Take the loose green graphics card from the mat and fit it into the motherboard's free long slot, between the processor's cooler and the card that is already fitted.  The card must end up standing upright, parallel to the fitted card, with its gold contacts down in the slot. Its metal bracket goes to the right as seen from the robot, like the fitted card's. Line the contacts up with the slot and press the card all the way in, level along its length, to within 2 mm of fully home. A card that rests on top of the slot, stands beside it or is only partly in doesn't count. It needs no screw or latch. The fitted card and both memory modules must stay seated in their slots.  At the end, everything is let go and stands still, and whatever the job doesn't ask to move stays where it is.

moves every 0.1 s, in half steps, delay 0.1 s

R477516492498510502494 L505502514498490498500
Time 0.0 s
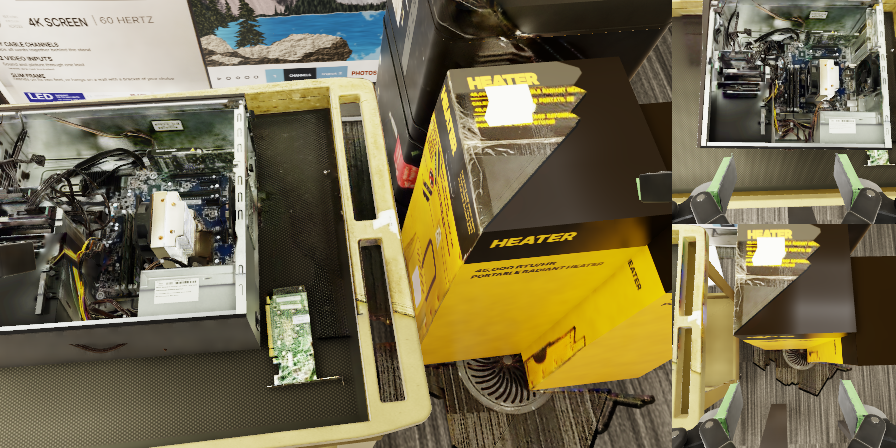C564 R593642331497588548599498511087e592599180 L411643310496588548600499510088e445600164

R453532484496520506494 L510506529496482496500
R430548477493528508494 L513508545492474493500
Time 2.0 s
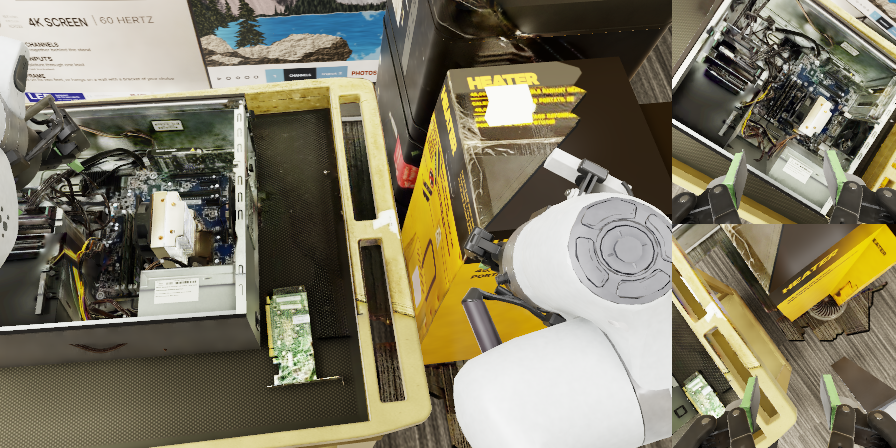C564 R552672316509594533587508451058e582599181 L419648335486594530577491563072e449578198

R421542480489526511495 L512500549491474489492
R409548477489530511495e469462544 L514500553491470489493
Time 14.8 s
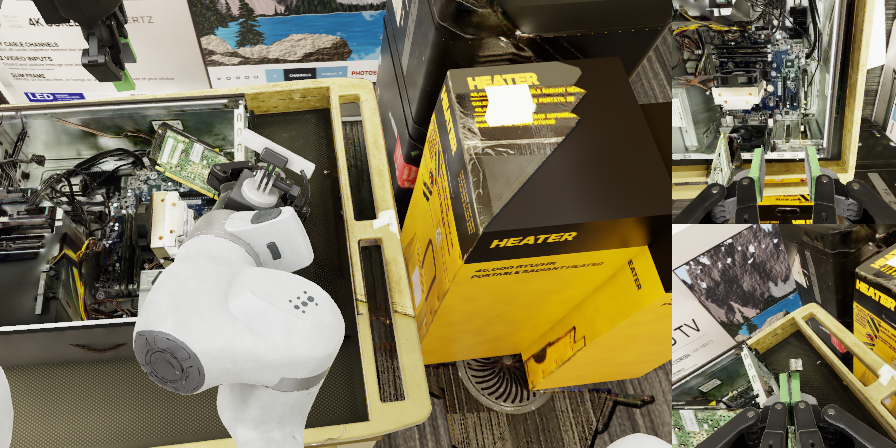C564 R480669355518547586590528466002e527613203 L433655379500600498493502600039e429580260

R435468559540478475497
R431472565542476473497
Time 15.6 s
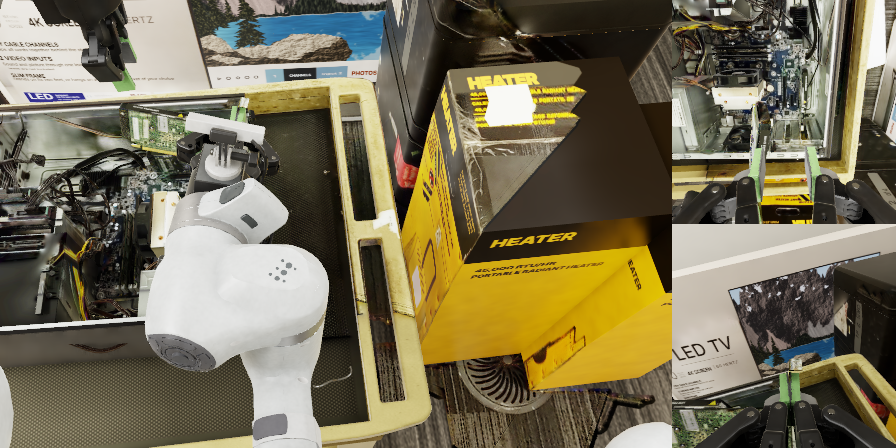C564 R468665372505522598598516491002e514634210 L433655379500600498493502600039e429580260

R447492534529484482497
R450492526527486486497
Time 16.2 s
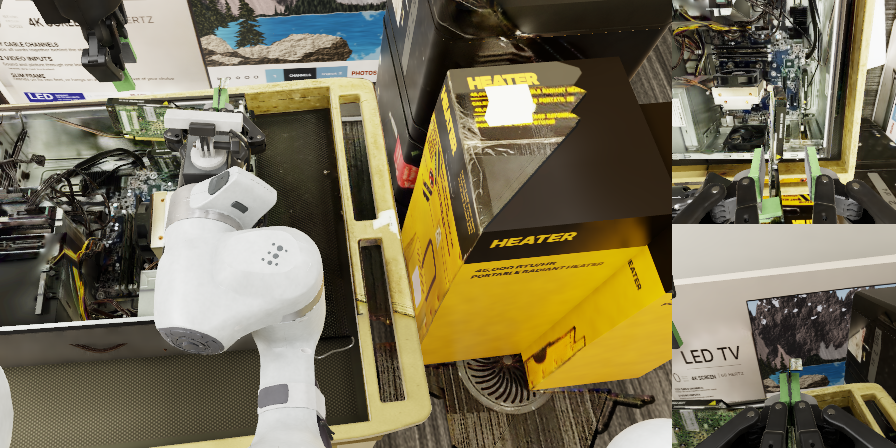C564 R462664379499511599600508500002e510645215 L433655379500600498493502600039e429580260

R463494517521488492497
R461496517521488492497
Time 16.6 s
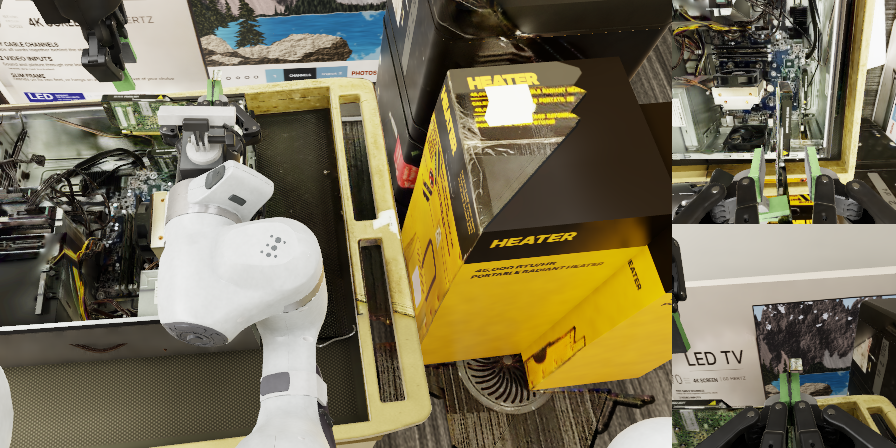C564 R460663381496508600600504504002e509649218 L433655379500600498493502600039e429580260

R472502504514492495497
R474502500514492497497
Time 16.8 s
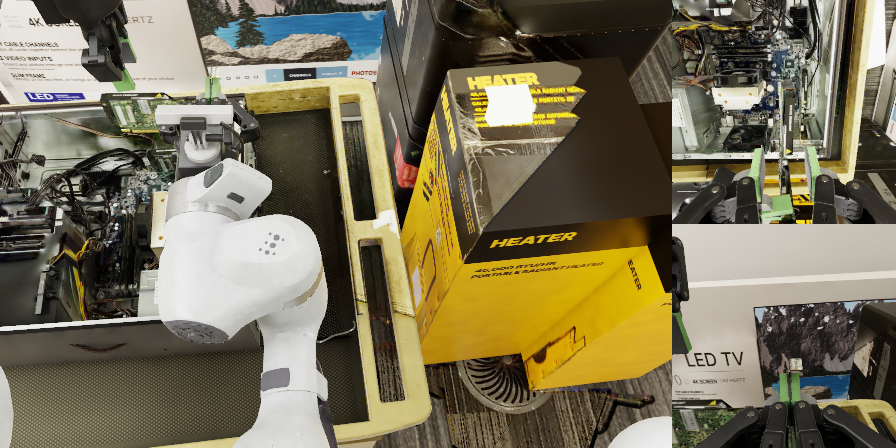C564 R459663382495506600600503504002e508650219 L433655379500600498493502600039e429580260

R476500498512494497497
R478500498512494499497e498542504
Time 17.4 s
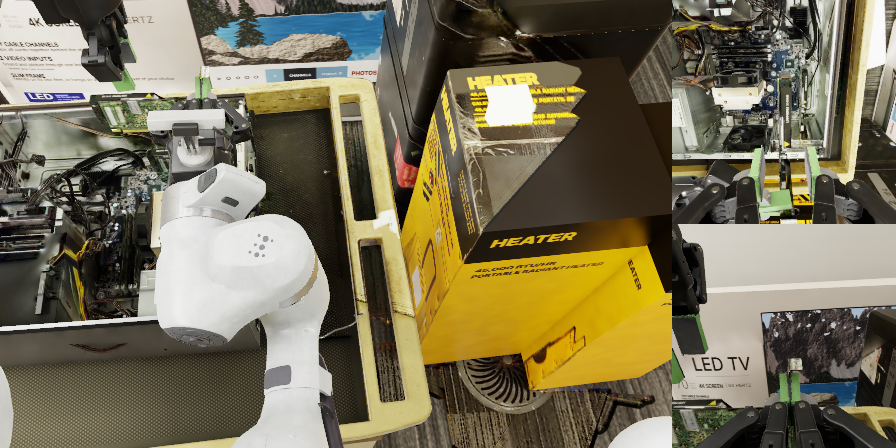C564 R456662382492502600600503507002e508654219 L433655379500600498493502600039e429580260

R504504502
hold
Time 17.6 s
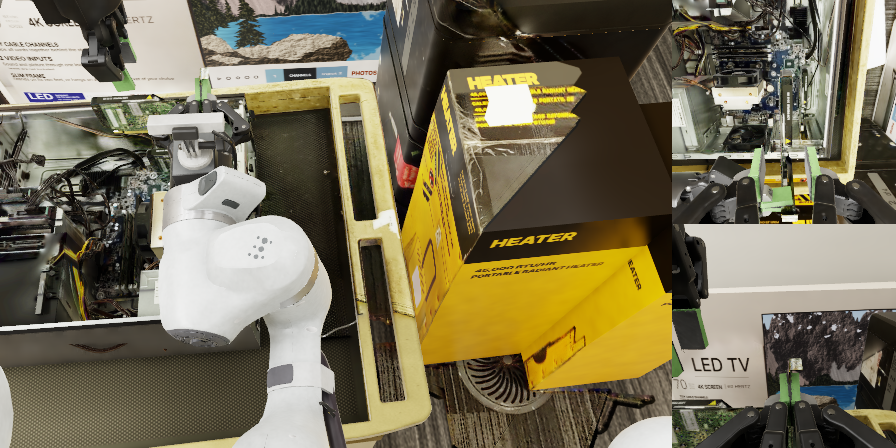C564 R456663382492501600600502508002e508656219 L433655379500600498493502600039e429580260

R502496498
R502496498
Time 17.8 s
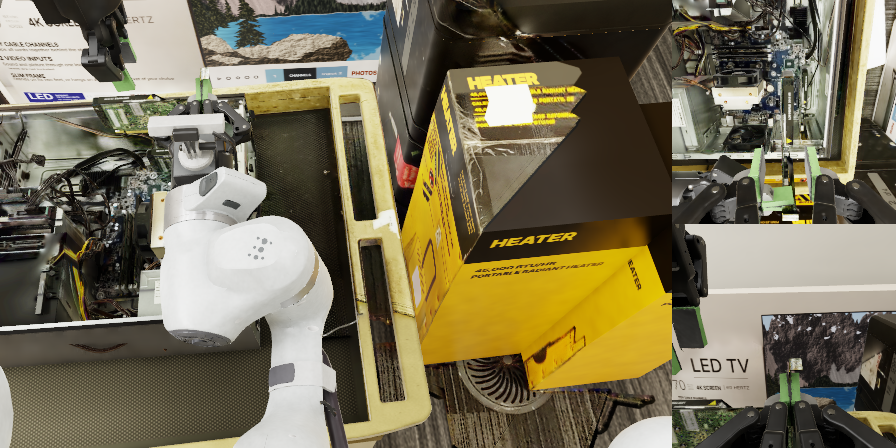C564 R456663382492500600600501508002e508657220 L433655379500600498493502600039e429580260

hold
R502504498
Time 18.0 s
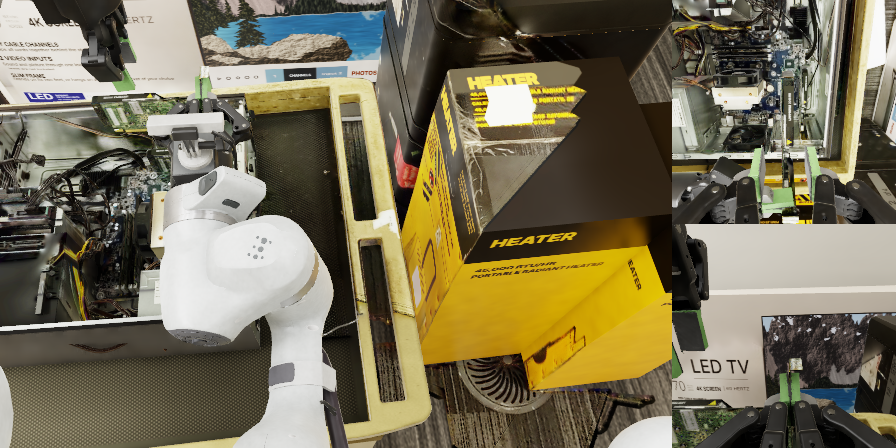C564 R456663382492499600600501508002e508657220 L433655379500600498493502600039e429580260

R502504498
R502504498
R502504498
R502504498
R502504498 L502528500
R502506498 L502550502
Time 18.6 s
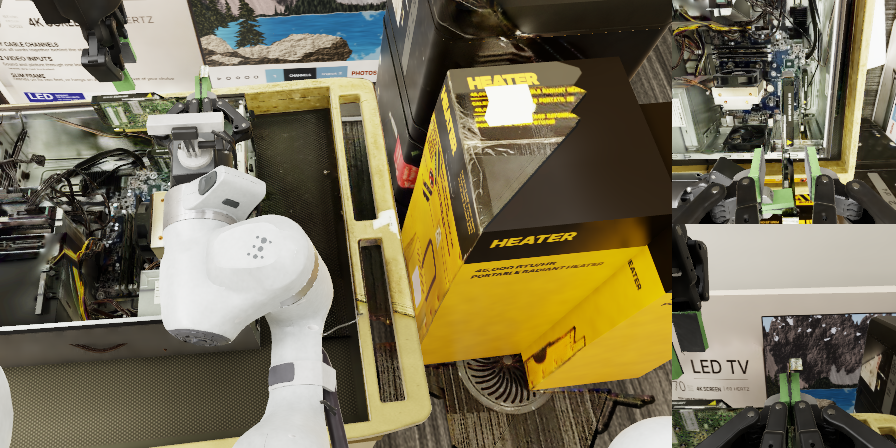C564 R456662382492499600600501508002e508657220 L433655379500600498493502600039e429580260

R502506498 L502566502500500498500
R502504498 L500568502
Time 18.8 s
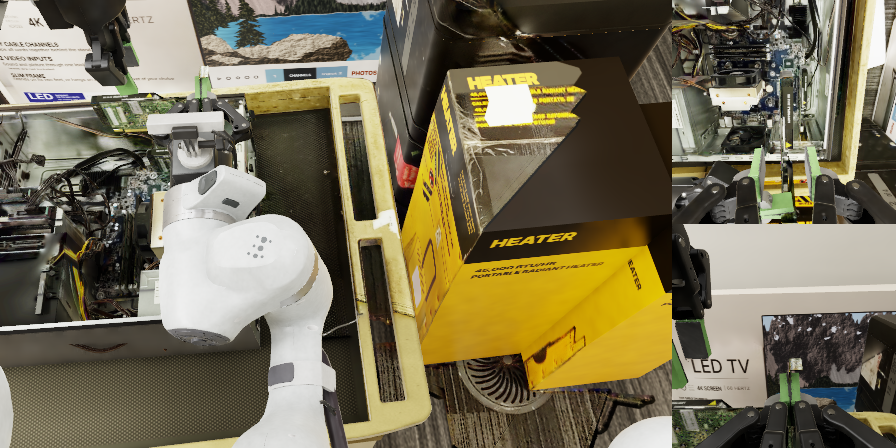C564 R456663382492500600600502508002e508656220 L434658379500600499493501600039e429580260

L500558502
L500546504
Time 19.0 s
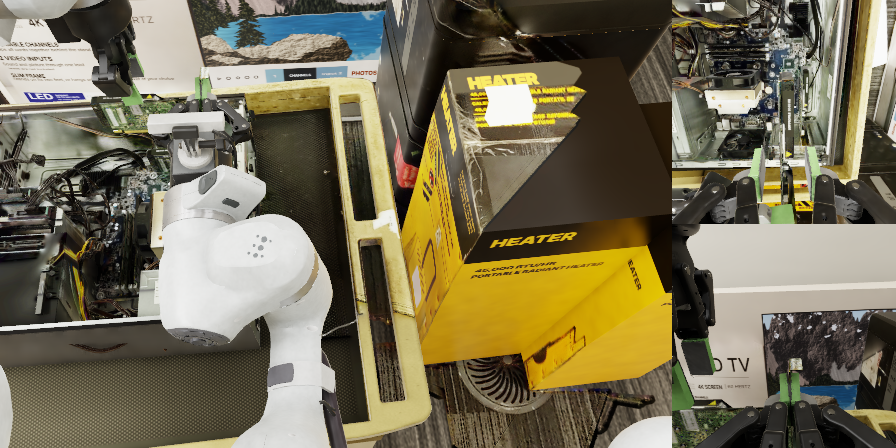C564 R456663382492501600600502508002e508655220 L434663379500600499493501600039e429581260

L500532504
L500526504
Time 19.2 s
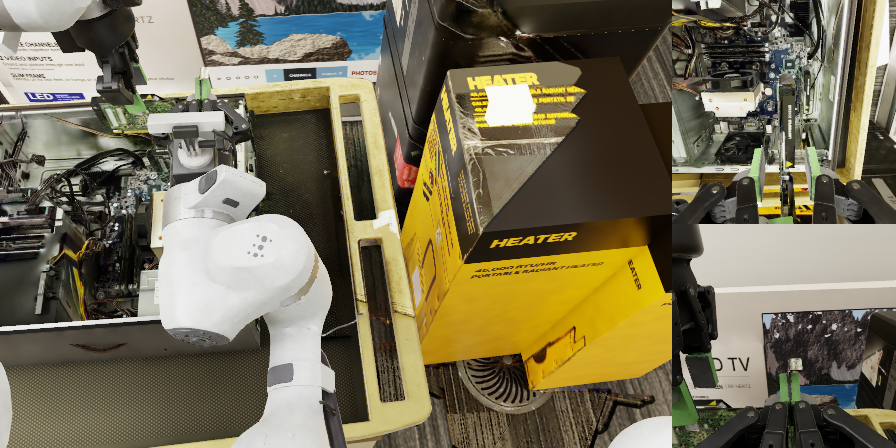C564 R456663382492501600600502508002e508655220 L434667379500600499493501600039e429581261

L500524504
L500524504
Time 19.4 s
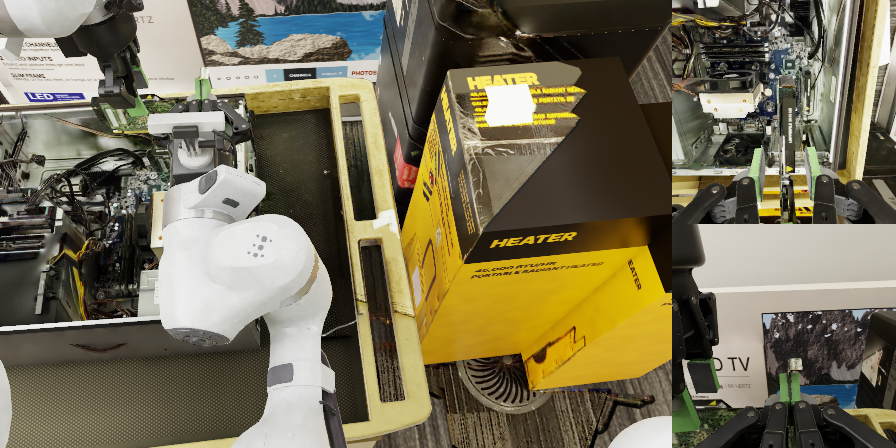C564 R456663382492501600600502508002e508655220 L433668379501600499493501600039e429581261

L500524504
L502524506
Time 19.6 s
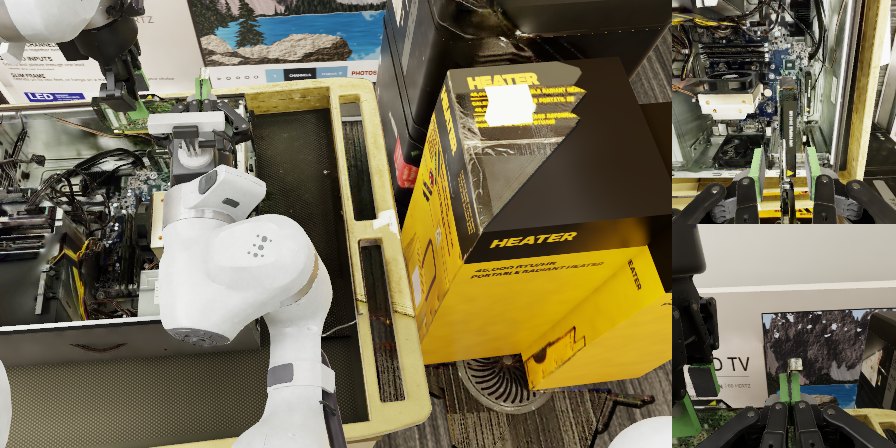C564 R456663382492501600600502508002e508655220 L433670378501600499493501600039e428581261

L502522506
L502516506
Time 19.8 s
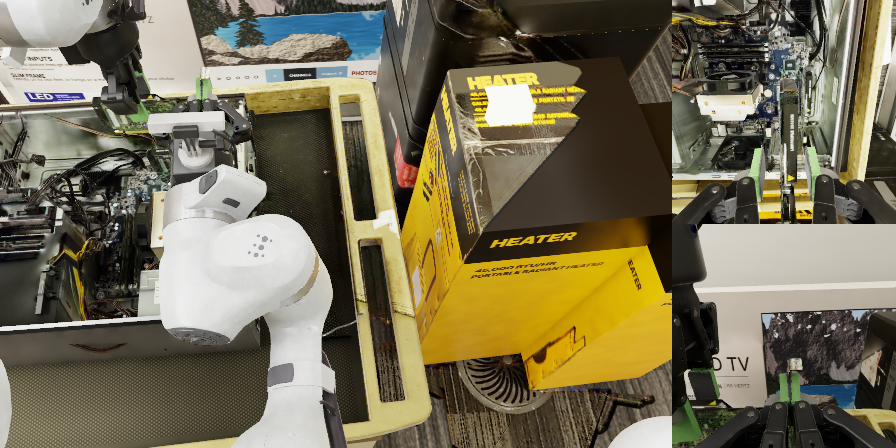C564 R456663382492501600600502508002e508655220 L433671378501600499493501600039e428581261

L500510506
L500506506
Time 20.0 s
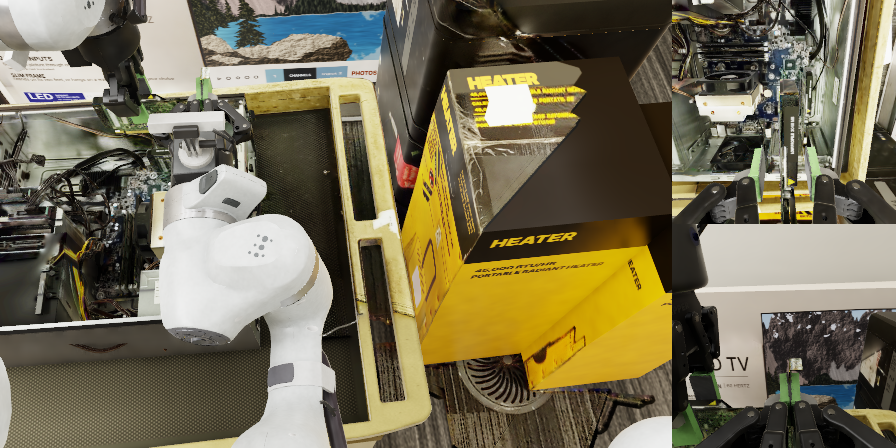C564 R456663382492501600600502508002e508655220 L434672378501600499493501600039e428581262

L500504506
L500504506
L502504506
L502502504
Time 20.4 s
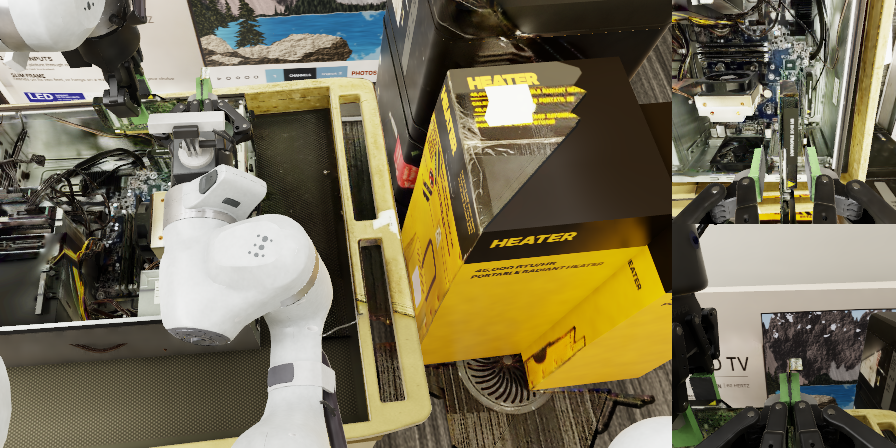C564 R456663382492501600600502508002e508655220 L433673379501600499493501600039e428581262

L502500504
L500498504
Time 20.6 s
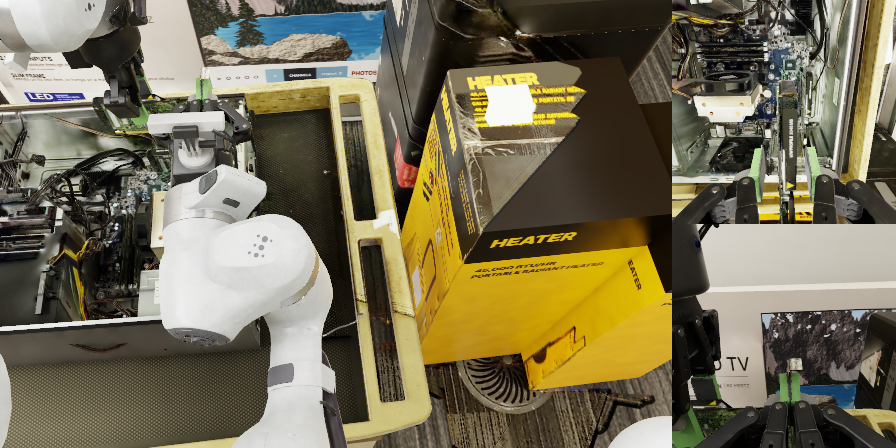C564 R456663382492501600600502508002e508655219 L434673379501600499493502600039e428582262

L500496504
L498496504
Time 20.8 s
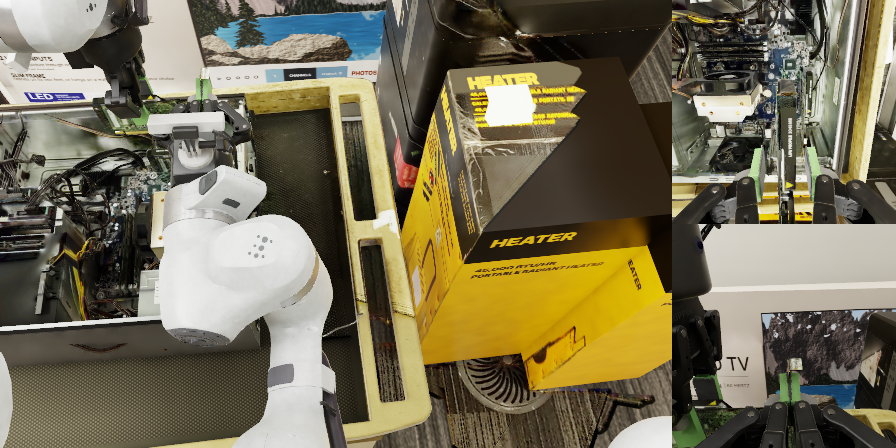C564 R456663382492501600600502508002e508655219 L434673379501600499493502600039e428582262

L498498504
hold
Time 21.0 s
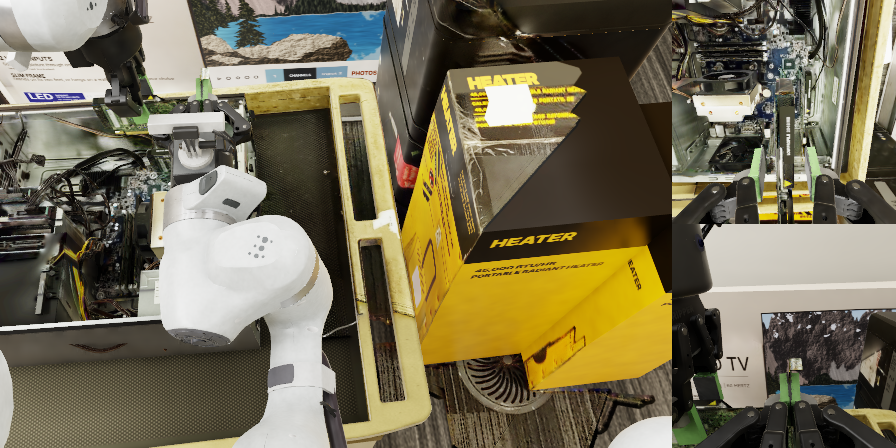C564 R456663382492501600600502508002e508655219 L434673379501600499493501600039e428582262

hold
hold
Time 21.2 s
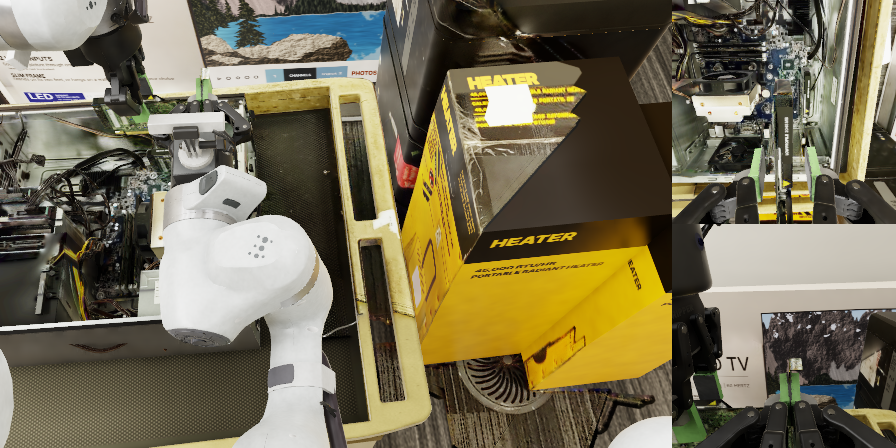C564 R456663382492501600600502508002e508655219 L434673379501600499493501600039e428582262

hold
hold
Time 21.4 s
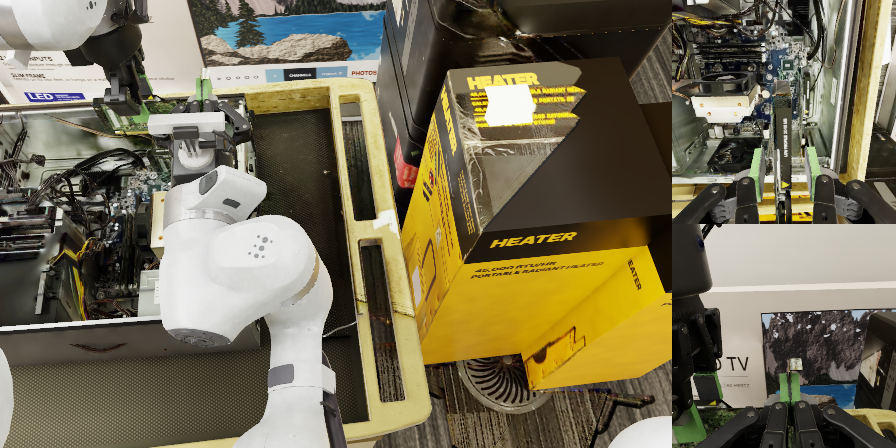C564 R456663382492501600600502508002e508655219 L433673380501600499494501600039e428582263

hold
hold
L500498496500500500461
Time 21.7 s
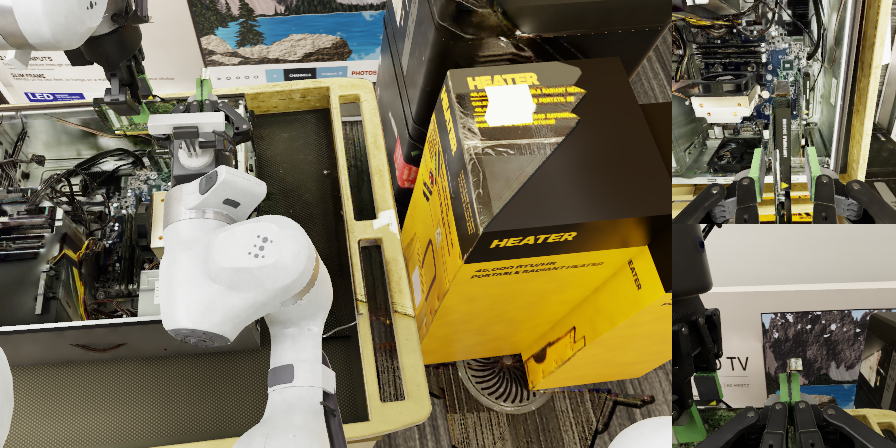C564 R456663382492501600600502508002e508655219 L433673380501600499494501600039e428582263

L500498496500500500461
L500498496500500500461
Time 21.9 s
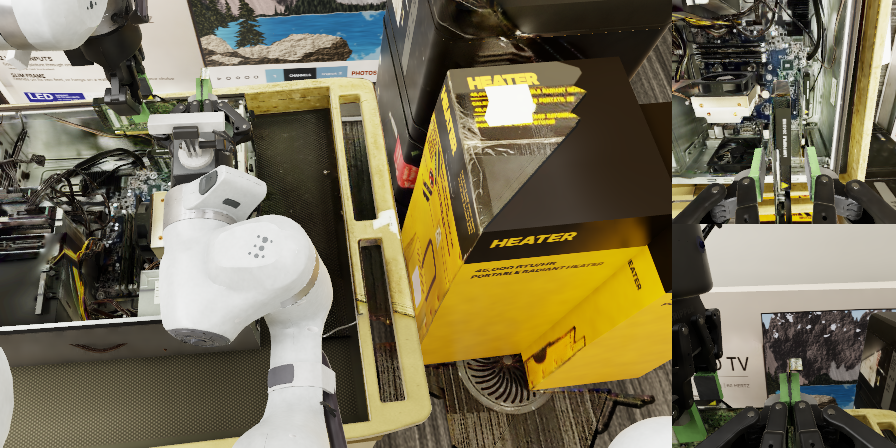C564 R456663382492501600600502508002e508655219 L433673380501600499494501600031e428582263

L500498496500500500477
L500498498500498500484
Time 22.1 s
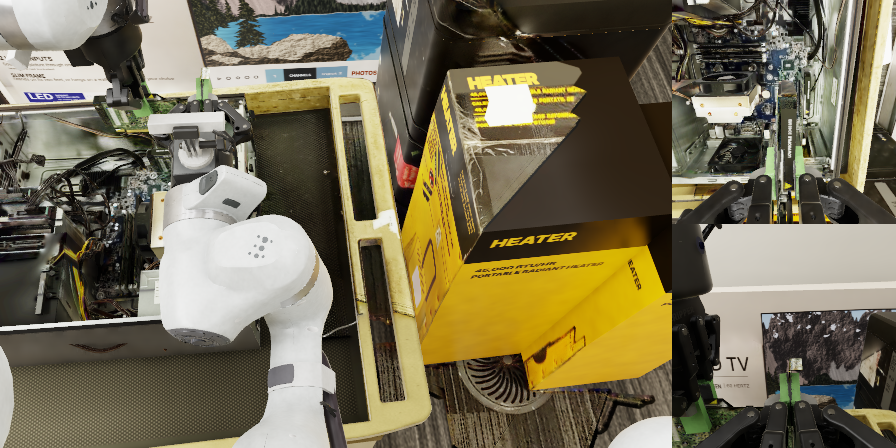C564 R456663382492501600600502508002e508655219 L434673379501600499494501600017e428582263

L500498498500498500484
L500498498500500500484
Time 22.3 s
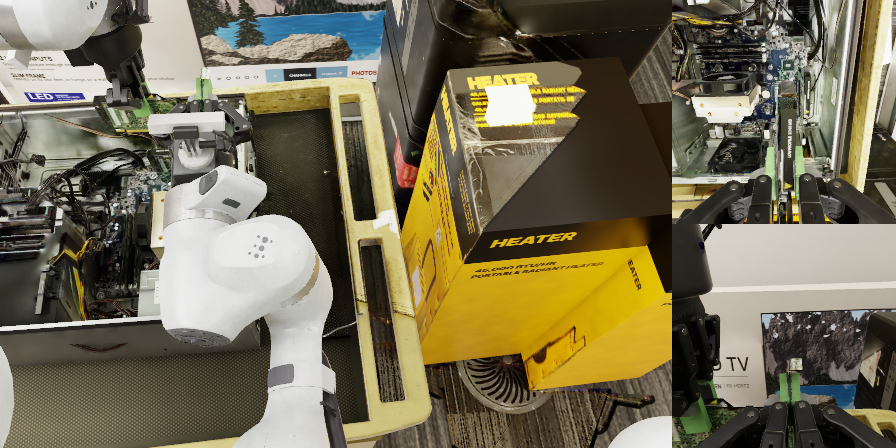C564 R456663382492501600600502508002e508655219 L434673379501600499494501600017e428582263

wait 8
R500500500502500500525
R500500500502500500525
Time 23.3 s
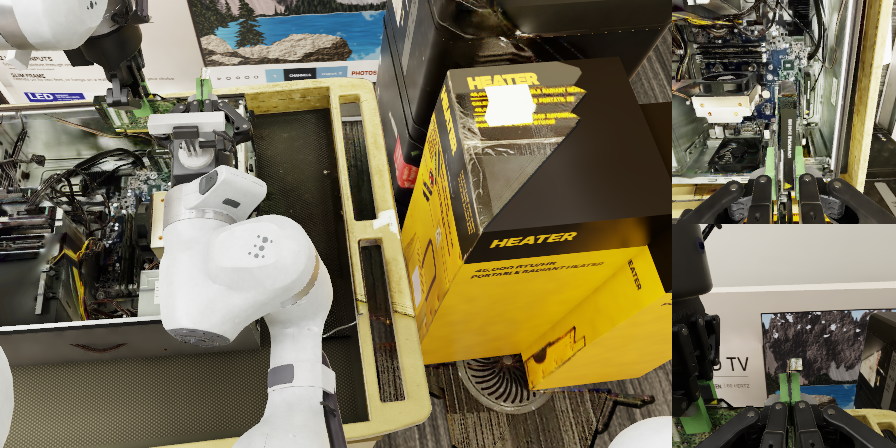C564 R456663382492501600600502508002e508655219 L434673379501600499494501600017e428582263

R500500496502500500525
R498504494500500500514
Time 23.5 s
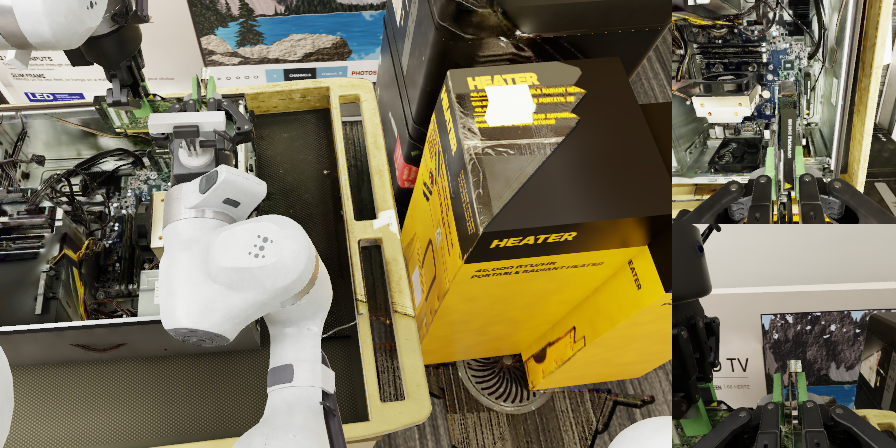C564 R456662382493501600600502507019e508655219 L434673379501600499494501600017e428582263

R500506470
R504506446
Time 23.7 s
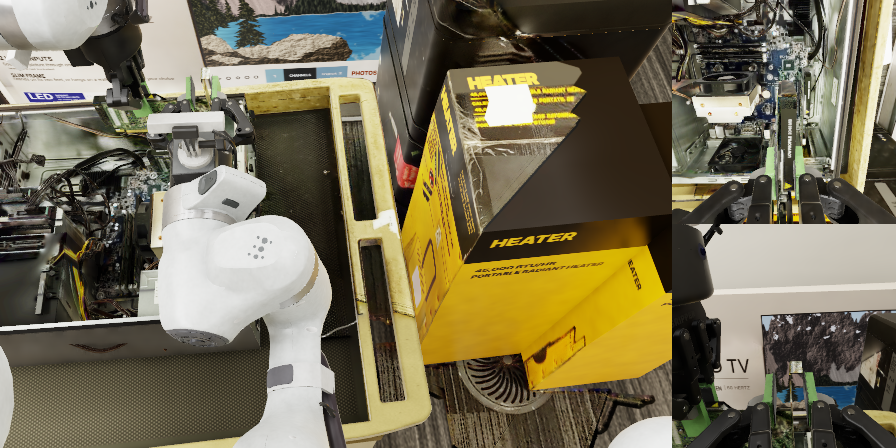C564 R456662382493501600600502507027e508655219 L434673379501600499494501600017e428582263

R514506425 L498528498500498500490
R525506414 L494558500500496500490
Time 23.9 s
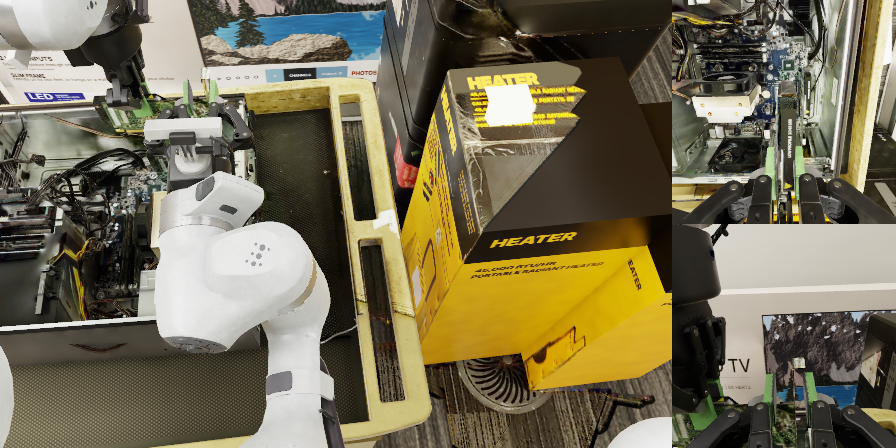C564 R455662379492500600600502508027e509655216 L434673379501600499493502600017e428582263

R525506434 L494558500
R542504447 L494580504
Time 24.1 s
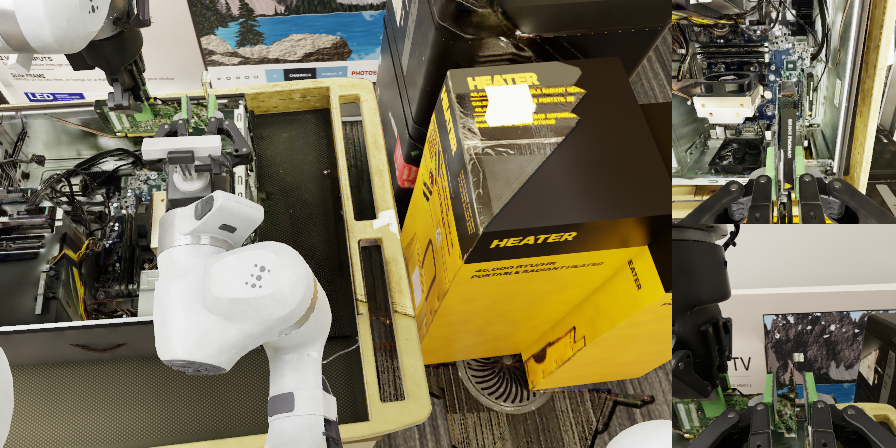C564 R456661372492500600600502508027e511655211 L433675378501600498493502600017e428582263

R553504460 L495592510502498502490
R561504467 L497600512
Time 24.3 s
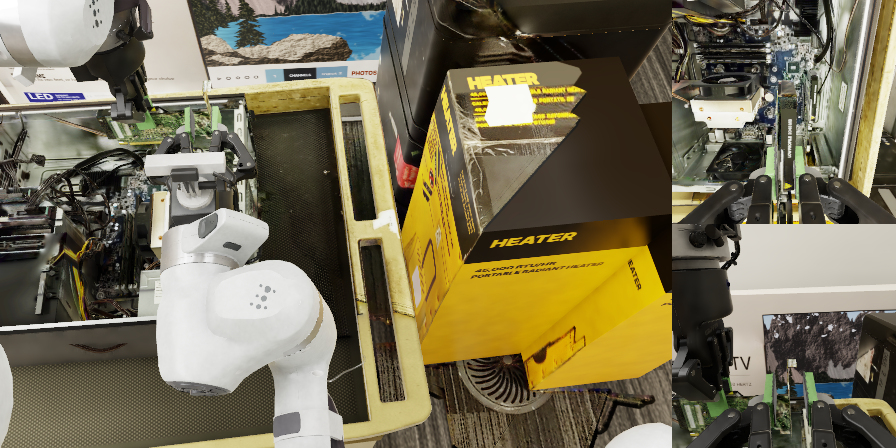C564 R458661368493499600600502507027e513655206 L433680378501600497492503600017e428582263

R565506467 L499610512
R567506463 L501614512
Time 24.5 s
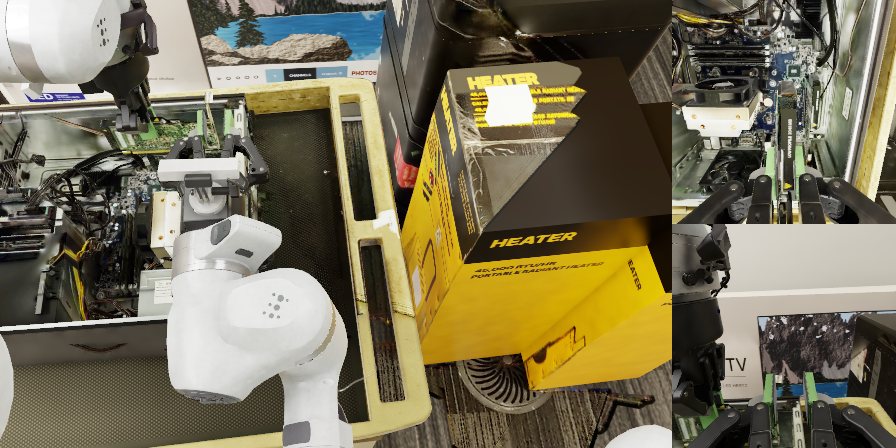C564 R463659366494499600600503506027e515655203 L433686378500600497491503600017e427583265

R569508461496496498500 L501614512
R577508458496496498500 L501608512
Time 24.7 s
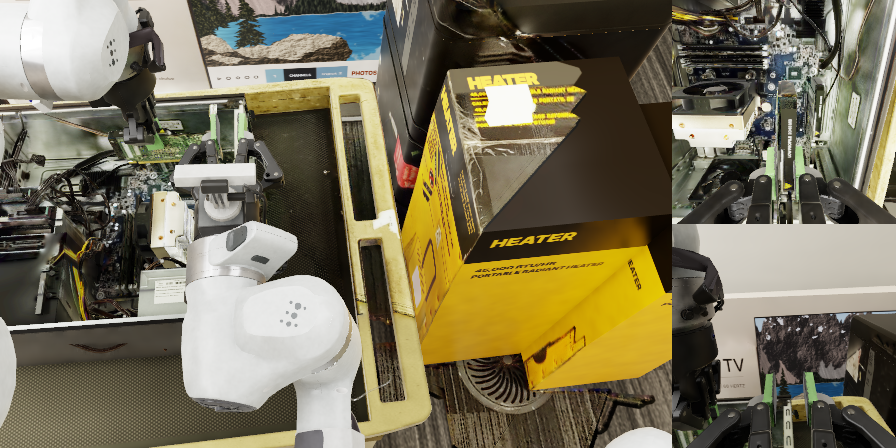C564 R468658364495499600600503505027e517655200 L433694378500600497491503600017e426585268

R582508454496496496500 L501602512
R569510461496494496500 L501580512
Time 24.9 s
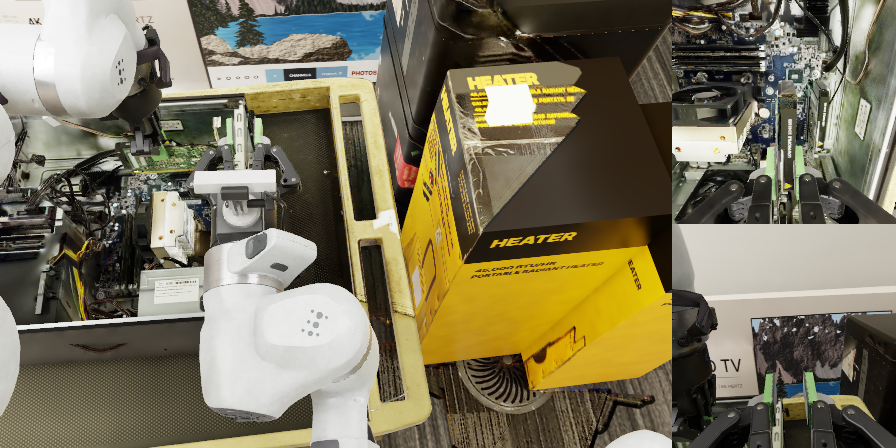C564 R473657361495499600600504505027e519655196 L433701378500600497491503600017e425587270

R567510461494494496500 L503568510
R561512465494494494500 L503556510
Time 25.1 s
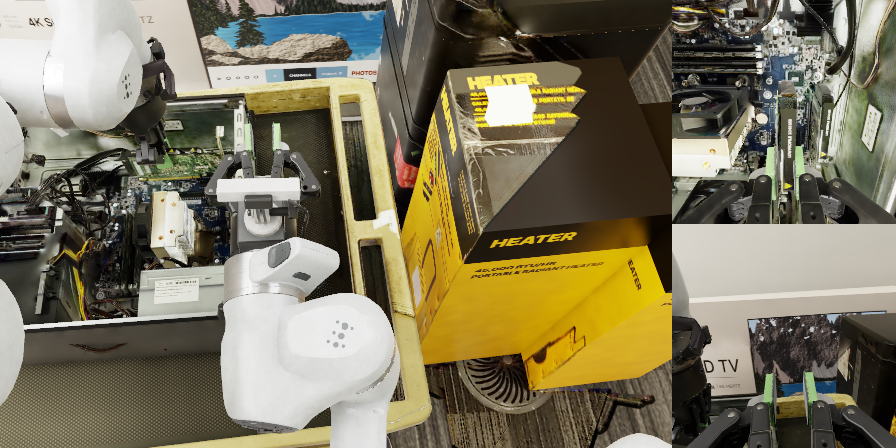C564 R479656358495498600600504505027e521655193 L433706378500600497491503600017e425589273

R555516468494496494500 L503548508
R546520471495496492500 L503544508
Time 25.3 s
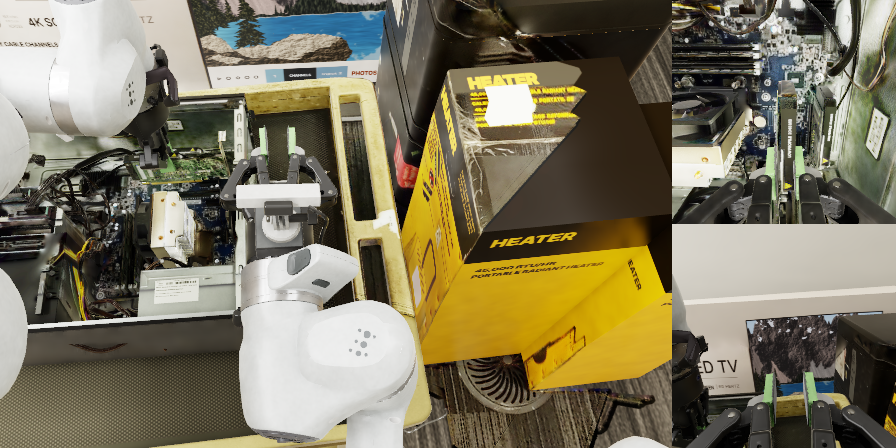C564 R484655356494498600600505506027e523655190 L433710378500600497491503600017e424590274

R528524480495496492500 L511540509
R513526489495494492500 L517534509
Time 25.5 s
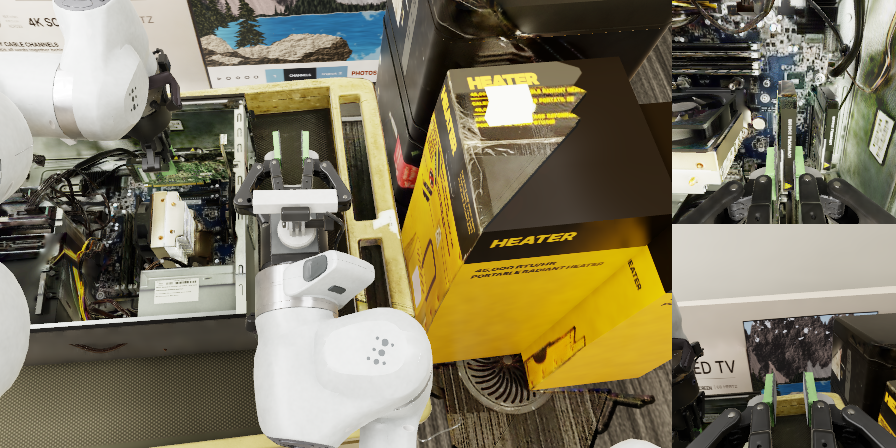C564 R488654354495498600600505505027e525654188 L433712378500600497491503600017e424590275

R500528494495494492500 L519530509
R496528500495494492500 L519528509
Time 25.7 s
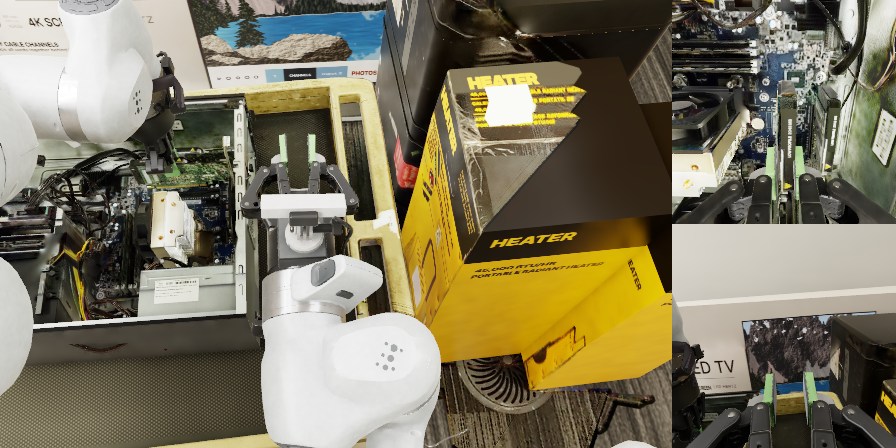C564 R489654353495498600600505505027e526654187 L434713378500600497491503600017e425591275

R494528500495494492500 L515528509
R494528500495496492500 L511528509
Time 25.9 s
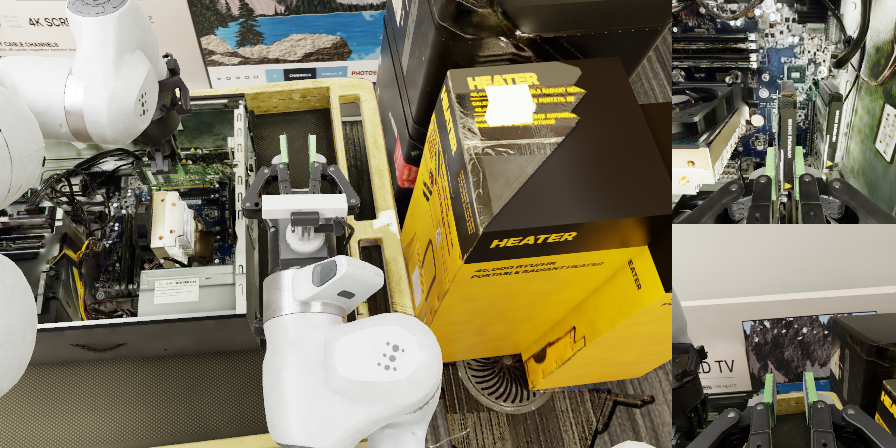C564 R489654353494498600600505506027e526654187 L436714378500600497491503600017e425591276

R498528502495496492500 L507530509
R500524502496498494500 L505534508
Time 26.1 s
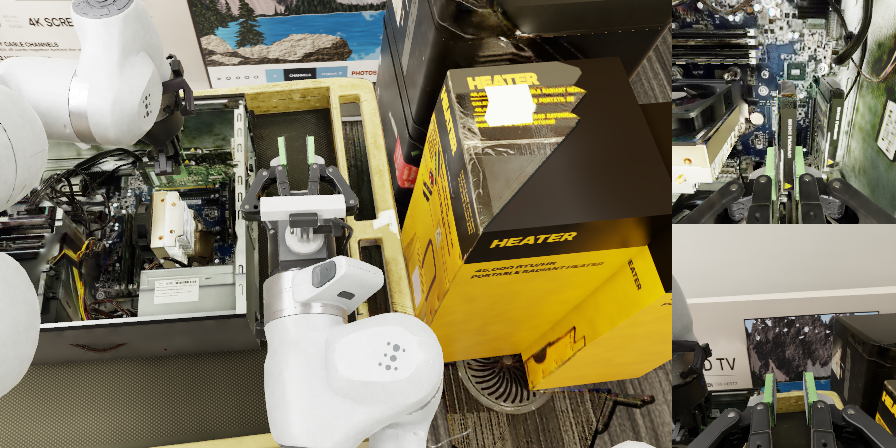C564 R488655352493499600600504507027e526654187 L437714378500600497491503600017e425591276

R500516504 L501530508
R500508504 L501526508
